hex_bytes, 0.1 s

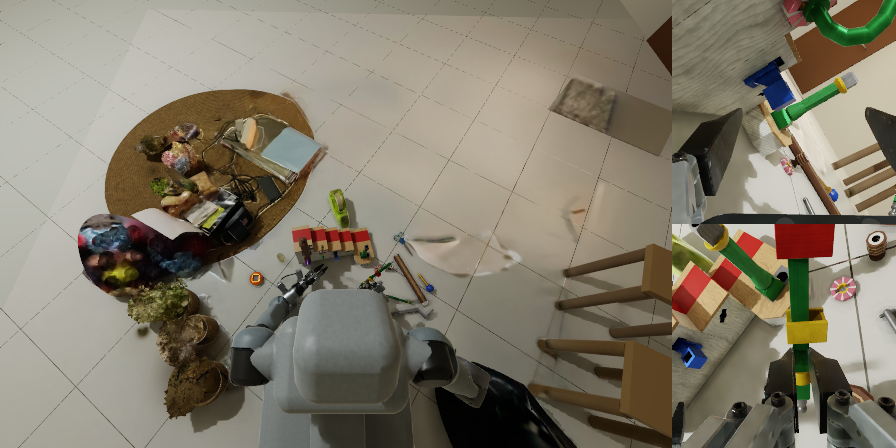R 170 1275 271, 8 73 68, 77 39 -51, 10. L -35 1347 363, 75 -8 66, 28 -86 -42, 79. Camera 1453, 2 91 41, 100 -2 0

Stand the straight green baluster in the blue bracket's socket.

7EF6CA89A8C88C16BBFFF80080080080080080035C
